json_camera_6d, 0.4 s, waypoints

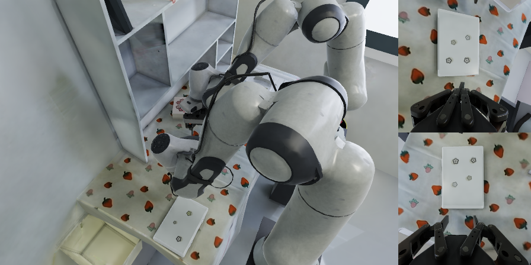R 5 5 1174, -1 73 68, -100 -6 5, 70. L -18 201 1018, 29 48 83, 96 -10 -27, 0. Camera 989, 0 -60 -80
{"right": {"position": [0.005, 0.005, 1.174], "rotation": [-0.081, 0.679, -0.730, -0.997, -0.061, 0.054], "gripper": 0.070}, "left": {"position": [-0.018, 0.201, 1.018], "rotation": [0.046, -0.871, 0.490, 0.956, -0.104, -0.275], "gripper": 0.000}}

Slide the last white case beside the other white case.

{"right": {"position": [0.003, 0.039, 1.196], "rotation": [-0.083, 0.678, -0.730, -0.996, -0.064, 0.054], "gripper": 0.070}, "left": {"position": [-0.020, 0.215, 1.057], "rotation": [0.054, -0.873, 0.485, 0.957, -0.095, -0.276], "gripper": 0.000}}
